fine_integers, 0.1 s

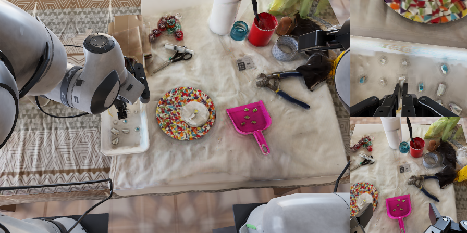R 350 -344 400, 48 2 -87, 1 -100 -1, 88. L 400 131 27, -1 0 -100, -98 -18 1, 8. Camera -3 -2 863, 41 -5 -91, -6 -100 2
34960,-34395,39955,-30266,-34,-7819,8838,39956,13082,2654,24110,-20037,-137,783

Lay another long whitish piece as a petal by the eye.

34959,-34394,39957,-30266,-34,-7818,8840,39393,12823,6351,24013,-20112,-259,25
